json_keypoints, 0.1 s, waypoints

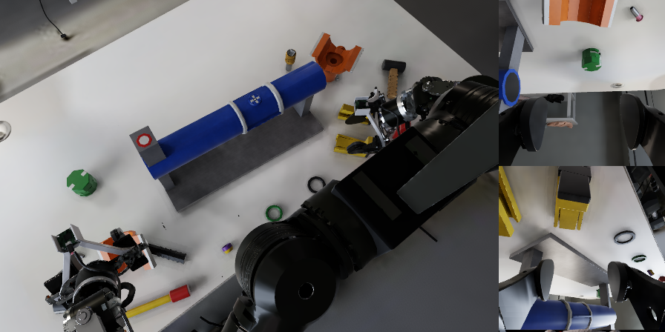R 165 -210 99, 39 52 -76, -79 62 2, 71. L 228 367 220, 70 -4 -71, 6 100 0, 71. Camera -6 206 852, 30 -21 -93, -58 -82 0
{"right": {"points": [118.6, -272.4, 190.3, 200.9, -237.8, 98.2, 129.7, -182.0, 99.9]}, "left": {"points": [143.2, 372.5, 305.0, 230.4, 412.8, 220.0, 225.0, 322.1, 220.1]}}

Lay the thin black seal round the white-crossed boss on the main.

{"right": {"points": [116.7, -234.5, 159.0, 190.6, -181.6, 68.7, 109.1, -143.1, 69.4]}, "left": {"points": [142.7, 371.6, 304.8, 230.2, 412.6, 220.6, 225.0, 322.6, 219.6]}}
